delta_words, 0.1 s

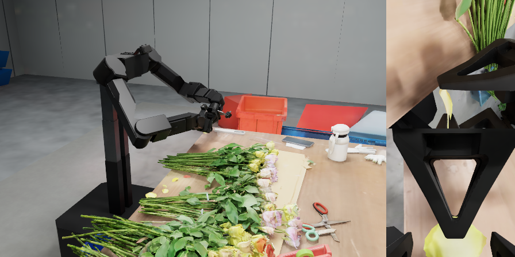R 67 687 1885, 40 56 72, 87 1 -49, 65. L 78 677 1899, -38 65 -65, -33 -76 -57, 1. Camera 788, 0 34 94, 100 0 0

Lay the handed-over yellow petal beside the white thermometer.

R left 20 up 16 near 48 tipnear 2 cw 1 tipleft 1 open 2 L right 1 down 1 away 2 tipaway 0 close 1
